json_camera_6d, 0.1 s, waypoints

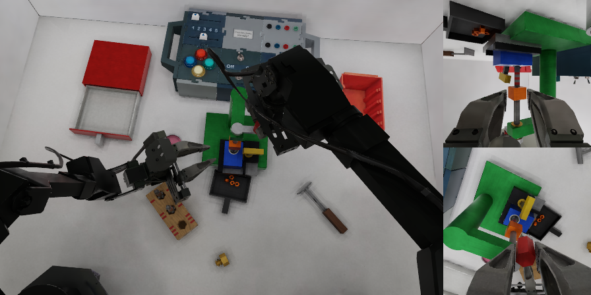R 71 -41 587, -4 28 96, 37 90 -25, 19. L -31 16 694, 86 -26 43, -40 -88 27, 27. Camera 774, 1 -29 -96
{"right": {"position": [0.071, -0.041, 0.587], "rotation": [0.928, -0.345, 0.143, 0.371, 0.896, -0.246], "gripper": 0.019}, "left": {"position": [-0.031, 0.016, 0.694], "rotation": [-0.311, 0.404, 0.861, -0.401, -0.876, 0.266], "gripper": 0.027}}

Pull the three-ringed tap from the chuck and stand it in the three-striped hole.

{"right": {"position": [0.079, -0.058, 0.596], "rotation": [0.943, -0.317, 0.103, 0.333, 0.906, -0.261], "gripper": 0.000}, "left": {"position": [-0.031, 0.016, 0.694], "rotation": [-0.304, 0.403, 0.863, -0.403, -0.876, 0.266], "gripper": 0.028}}
